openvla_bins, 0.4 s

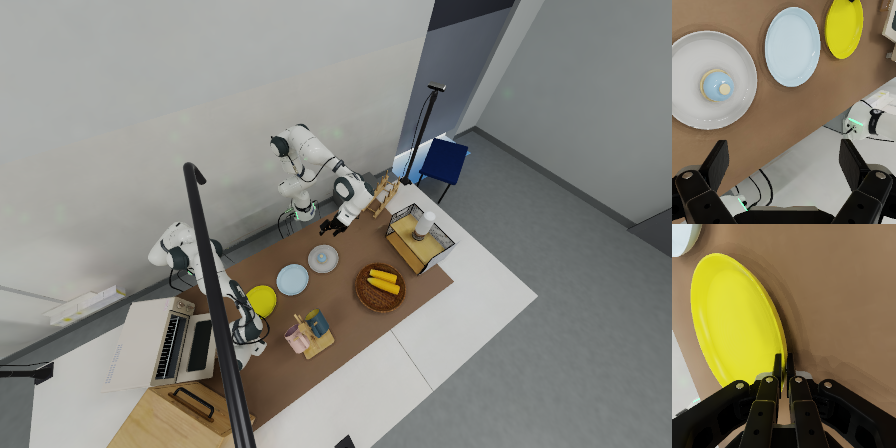R -417 510 1202, -6 -11 99, 15 98 12, 7. L -47 57 1157, -56 62 55, -75 -9 -66, 88. Camera 1283, -2 -54 -84

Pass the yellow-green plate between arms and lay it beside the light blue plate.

127 124 126 128 128 128 65 128 128 128 128 128 128 255
